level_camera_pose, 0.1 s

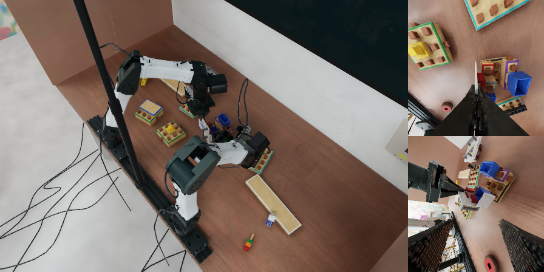R 69 931 650, -43 49 76, 59 79 -17, 82. L -11 947 786, 2 100 1, 91 -2 41, 4. Camera 1070, 0 81 59, 100 0 0
R517733412457549576559579483082 L497737447502600501591498541004

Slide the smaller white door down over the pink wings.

R517733412457549576559579483083 L497738446501600501591498541000
